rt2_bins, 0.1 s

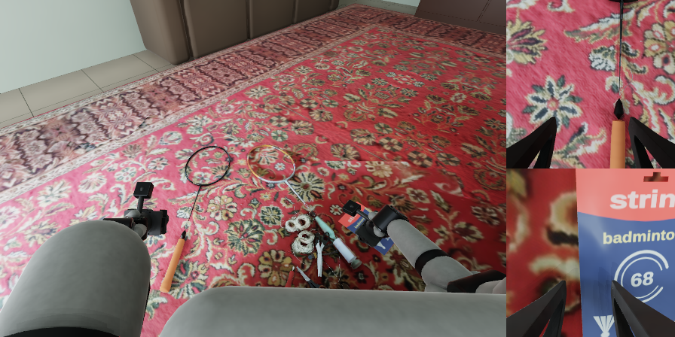R 496 -291 22, 24 0 -97, 68 -71 17, 38. L 466 377 147, 63 0 -77, -1 -100 0, 62. Base. Camera 62 55 795, 69 4 -72, 4 -100 -2

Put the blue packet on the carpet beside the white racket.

0 128 127 127 128 128 128 149 128 128 128 128 128 128 76 128 128 128
